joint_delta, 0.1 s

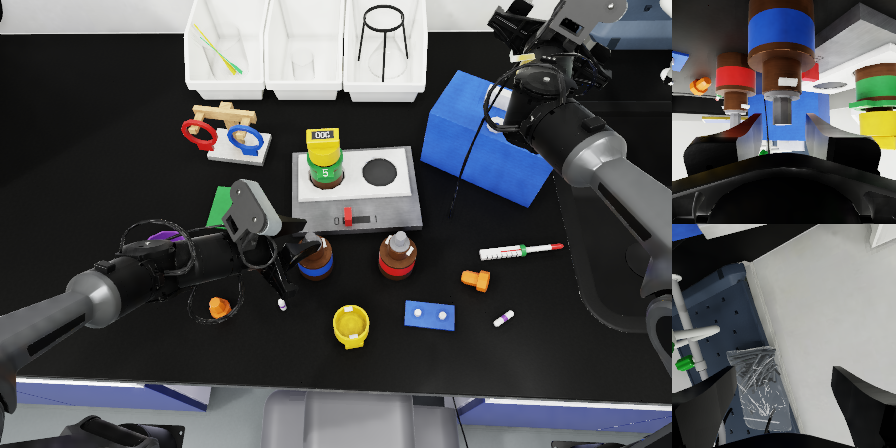R joints 20 105 -85 -83 39 112, 530 -250 281, 91 -34 -25, 40 87 29, 85. L joints -16 85 -32 77 -36 -50, 293 89 109, 47 -72 -50, 84 54 1, 36. Camera -9 4 697, 48 6 -87, 4 -100 -4

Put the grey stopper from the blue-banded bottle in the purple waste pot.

R500500500500500500501 L489527504449509536499
